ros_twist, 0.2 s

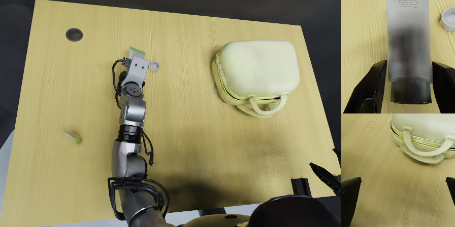R 175 -276 281, 75 33 -57, 39 -92 -3, 82. L 461 212 90, 75 0 -66, -19 -96 -21, 41. Camera 146 206 715, 28 -19 -94, -1 -98 19

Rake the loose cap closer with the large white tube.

right_twist: {linear: {x: 0.000, y: 0.000, z: 0.000}, angular: {x: 0.00, y: 0.00, z: 0.00}}
right_gripper: {position: 0.082}
left_twist: {linear: {x: -0.001, y: -0.006, z: -0.028}, angular: {x: 0.00, y: 0.00, z: 0.00}}
left_gripper: {position: 0.000}
